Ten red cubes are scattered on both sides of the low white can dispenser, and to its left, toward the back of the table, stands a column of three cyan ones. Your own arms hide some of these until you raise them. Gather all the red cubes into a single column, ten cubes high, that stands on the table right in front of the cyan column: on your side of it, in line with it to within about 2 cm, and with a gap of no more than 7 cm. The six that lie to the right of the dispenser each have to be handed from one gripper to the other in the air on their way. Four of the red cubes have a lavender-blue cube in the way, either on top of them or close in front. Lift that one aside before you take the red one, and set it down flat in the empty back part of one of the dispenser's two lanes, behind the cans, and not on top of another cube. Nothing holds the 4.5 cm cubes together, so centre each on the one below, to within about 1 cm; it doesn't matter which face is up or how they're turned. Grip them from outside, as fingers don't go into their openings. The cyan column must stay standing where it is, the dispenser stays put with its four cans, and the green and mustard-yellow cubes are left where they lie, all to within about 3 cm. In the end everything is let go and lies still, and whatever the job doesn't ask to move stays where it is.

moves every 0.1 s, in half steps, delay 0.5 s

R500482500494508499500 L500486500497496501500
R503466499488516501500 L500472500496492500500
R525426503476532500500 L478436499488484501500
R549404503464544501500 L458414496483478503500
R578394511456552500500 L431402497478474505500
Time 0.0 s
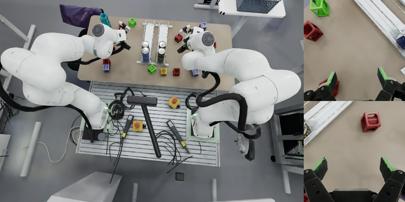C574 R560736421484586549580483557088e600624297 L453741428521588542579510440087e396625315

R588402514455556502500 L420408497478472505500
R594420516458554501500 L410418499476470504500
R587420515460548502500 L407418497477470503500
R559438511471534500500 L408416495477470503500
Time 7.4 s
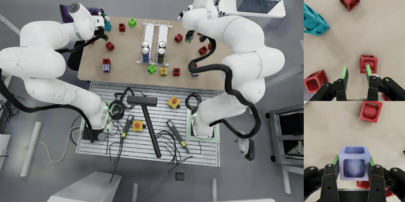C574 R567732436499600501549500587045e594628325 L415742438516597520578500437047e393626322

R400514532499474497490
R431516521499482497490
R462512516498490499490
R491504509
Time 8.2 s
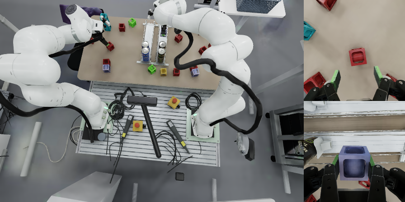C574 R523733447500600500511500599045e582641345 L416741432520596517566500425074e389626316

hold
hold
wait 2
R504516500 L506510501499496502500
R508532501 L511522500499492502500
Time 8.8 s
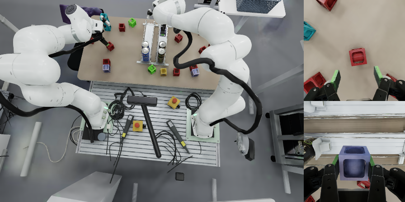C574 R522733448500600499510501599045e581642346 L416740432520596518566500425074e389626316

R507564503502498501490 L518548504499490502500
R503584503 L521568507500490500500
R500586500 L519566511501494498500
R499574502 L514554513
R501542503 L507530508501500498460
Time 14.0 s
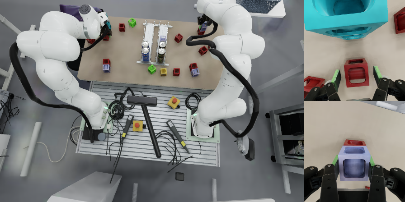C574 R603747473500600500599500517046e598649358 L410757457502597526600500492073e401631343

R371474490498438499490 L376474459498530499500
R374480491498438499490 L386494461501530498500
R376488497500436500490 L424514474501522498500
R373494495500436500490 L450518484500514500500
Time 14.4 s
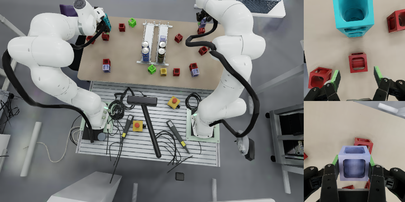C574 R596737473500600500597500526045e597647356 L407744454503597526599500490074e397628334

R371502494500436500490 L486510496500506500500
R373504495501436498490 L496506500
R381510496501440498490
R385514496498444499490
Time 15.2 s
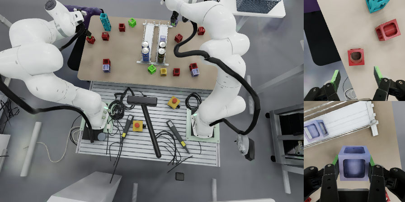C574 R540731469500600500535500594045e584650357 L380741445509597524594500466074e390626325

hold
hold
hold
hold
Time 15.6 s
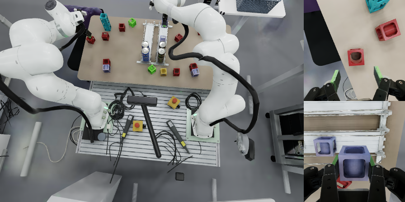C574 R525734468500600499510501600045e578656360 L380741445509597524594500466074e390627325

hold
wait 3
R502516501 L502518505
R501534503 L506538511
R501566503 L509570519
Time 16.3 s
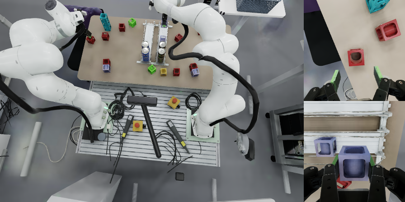C574 R525734468500600499510501600045e578656360 L380741445509597524594500466074e390627326

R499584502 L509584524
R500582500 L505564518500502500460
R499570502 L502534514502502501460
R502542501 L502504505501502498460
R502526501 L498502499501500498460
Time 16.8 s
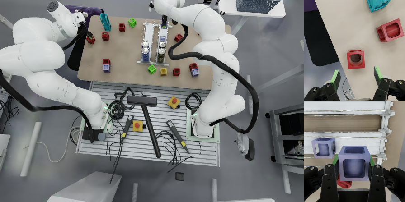C574 R525739468500600499510501600045e578657361 L380746446509597524594499466074e391627330

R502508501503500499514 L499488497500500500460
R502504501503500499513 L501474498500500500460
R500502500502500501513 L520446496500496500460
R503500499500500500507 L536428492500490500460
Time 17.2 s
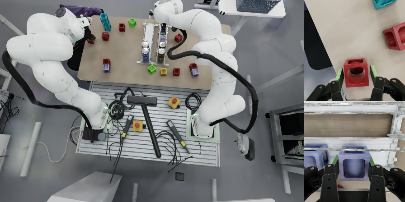C574 R525755468500600499509501600045e578660363 L382757450509597524594500465055e395630340

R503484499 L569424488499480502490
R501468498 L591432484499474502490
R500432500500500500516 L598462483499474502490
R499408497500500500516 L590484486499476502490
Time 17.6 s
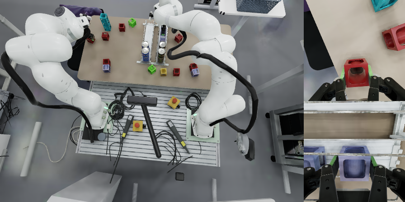C574 R525757468500600500509500600055e577661363 L382754450509597524594499466045e394629338

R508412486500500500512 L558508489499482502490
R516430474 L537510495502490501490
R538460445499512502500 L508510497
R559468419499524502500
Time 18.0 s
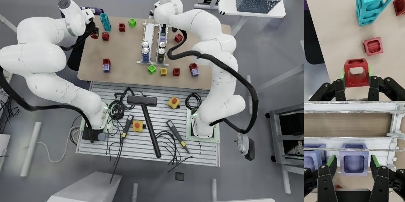C574 R525752468500600500510500600060e578659362 L398740448506597525598499481045e392627327

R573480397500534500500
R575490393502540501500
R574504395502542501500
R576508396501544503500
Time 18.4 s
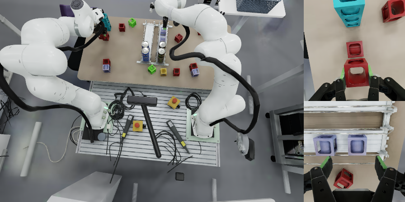C574 R528736465501600500512500599073e580652356 L409740446503597525600499492045e394626325

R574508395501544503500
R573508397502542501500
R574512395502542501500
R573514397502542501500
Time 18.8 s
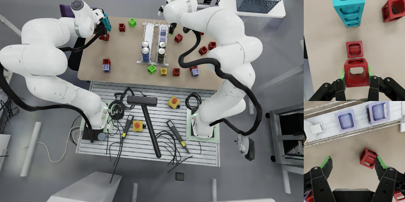C574 R543731445501600499537500593073e588635338 L409741446503597525600499492045e394626326

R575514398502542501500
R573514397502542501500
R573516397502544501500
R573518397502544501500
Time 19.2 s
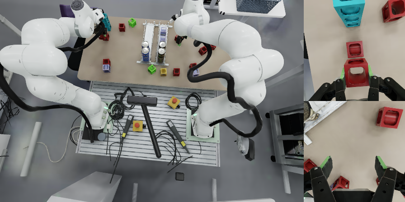C574 R558732424501600499565500576073e594626317 L409740446503597525600499492045e394626325

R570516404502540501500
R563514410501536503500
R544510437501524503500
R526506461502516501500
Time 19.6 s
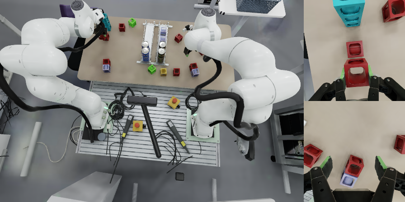C574 R574735403501600499586500552073e599624295 L409741446503597525600499492045e394626325

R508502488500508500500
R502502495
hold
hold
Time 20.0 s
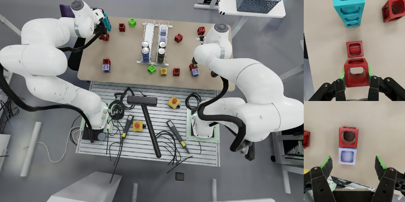C574 R588738384501600500597500526073e601628275 L409741446503597525600499492045e394626325

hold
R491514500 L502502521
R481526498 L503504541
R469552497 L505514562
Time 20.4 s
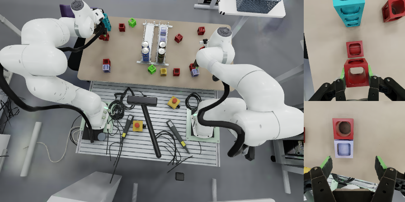C574 R590739380500600500598500521073e601629270 L409741446503597525600499492045e394626326

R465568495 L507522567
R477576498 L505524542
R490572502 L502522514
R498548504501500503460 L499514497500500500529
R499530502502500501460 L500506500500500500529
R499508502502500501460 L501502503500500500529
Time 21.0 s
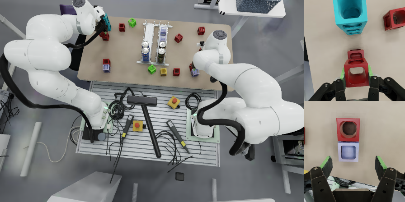C574 R586745379501600499598499521073e601628274 L409742454502597526600500492045e397627332

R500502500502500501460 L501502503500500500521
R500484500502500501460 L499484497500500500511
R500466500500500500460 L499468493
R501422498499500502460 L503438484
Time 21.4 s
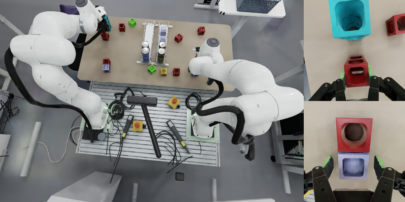C574 R585758379500600500598500521065e600625284 L410746458502597525600500492049e399629338

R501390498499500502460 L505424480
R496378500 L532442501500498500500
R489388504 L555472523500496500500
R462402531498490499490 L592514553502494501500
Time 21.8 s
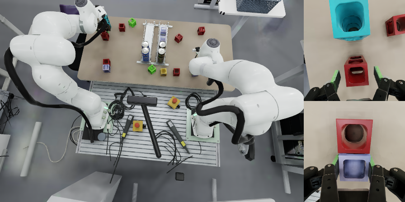C574 R584757380500600501598500522045e600626282 L410744458502597526600500492074e398629337

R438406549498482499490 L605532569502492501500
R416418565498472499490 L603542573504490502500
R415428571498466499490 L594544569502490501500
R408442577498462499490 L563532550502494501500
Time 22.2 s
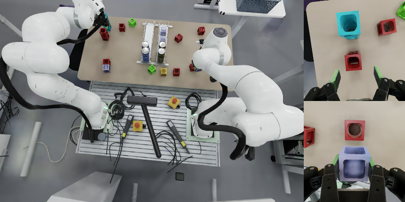C574 R584735380500600501598500522045e602630270 L414731456502596527600499493074e396627330

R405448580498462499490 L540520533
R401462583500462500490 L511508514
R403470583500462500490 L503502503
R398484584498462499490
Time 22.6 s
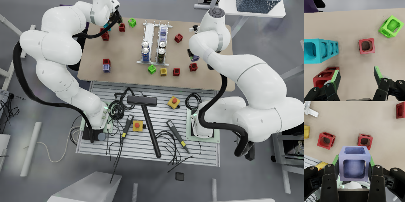C574 R570717391500600501593500538045e601627277 L435737468501596528600500499074e405631343

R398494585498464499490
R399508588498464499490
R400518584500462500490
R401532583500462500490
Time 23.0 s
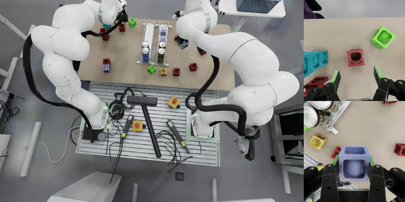C574 R550707407500600501578500563045e597624298 L442741474500596529600500501074e410635351

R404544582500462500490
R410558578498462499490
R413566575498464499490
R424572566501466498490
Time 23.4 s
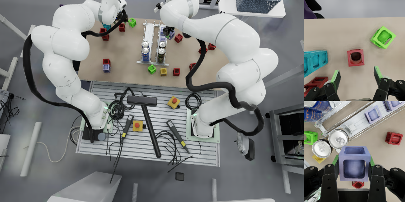C574 R528708424500600500557500582045e589628321 L442741474500596529600500501074e410635351

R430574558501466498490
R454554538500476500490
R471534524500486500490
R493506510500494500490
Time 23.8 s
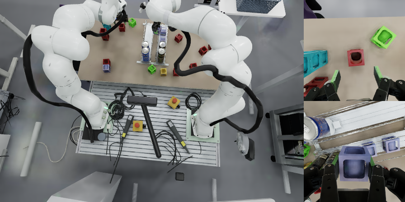C574 R509719440499600500531501595045e579640342 L442741474500596529600500501074e410635351

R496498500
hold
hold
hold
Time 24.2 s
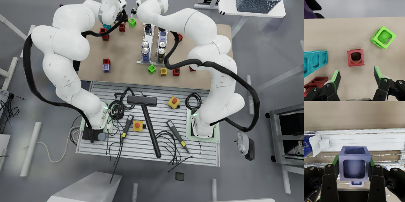C574 R496734450500600499511501599045e570655355 L442741474500596529600500501074e410635351

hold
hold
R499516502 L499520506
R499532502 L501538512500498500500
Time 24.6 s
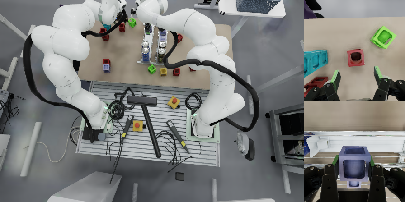C574 R496734451500600499509501600045e569657357 L442741474500596529600500501074e410635351

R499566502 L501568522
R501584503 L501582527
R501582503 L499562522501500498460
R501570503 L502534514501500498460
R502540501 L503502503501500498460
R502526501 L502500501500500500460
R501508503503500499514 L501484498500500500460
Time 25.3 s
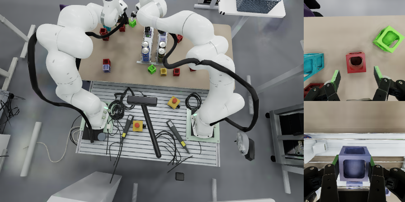C574 R495743451500600499509501600045e569658358 L442751476499596528600501502074e412638356

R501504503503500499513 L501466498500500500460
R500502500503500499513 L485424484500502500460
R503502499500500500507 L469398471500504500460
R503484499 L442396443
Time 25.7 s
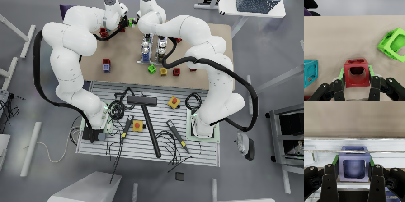C574 R495756451500600499509501600045e568661359 L442758479499596529600500502048e414641360

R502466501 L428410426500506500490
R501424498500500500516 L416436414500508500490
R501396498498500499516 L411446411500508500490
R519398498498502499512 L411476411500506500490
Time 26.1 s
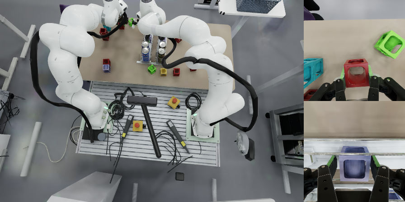C574 R495757451500600500509500600058e568661359 L441748478500596529600500501045e411638355

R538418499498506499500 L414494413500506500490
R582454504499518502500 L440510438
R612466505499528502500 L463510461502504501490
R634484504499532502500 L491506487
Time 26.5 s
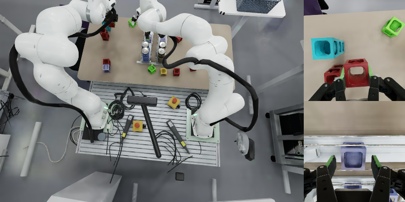C574 R496746452500600501510499600066e569659358 L425730464501596529600500497045e401629337

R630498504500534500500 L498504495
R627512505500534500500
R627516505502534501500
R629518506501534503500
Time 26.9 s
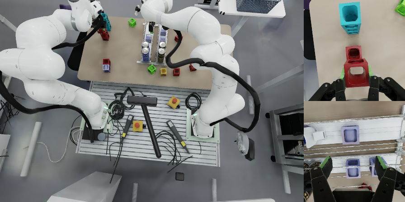C574 R507730453500600500519500598073e574651354 L410729449502596528600500493045e393626321

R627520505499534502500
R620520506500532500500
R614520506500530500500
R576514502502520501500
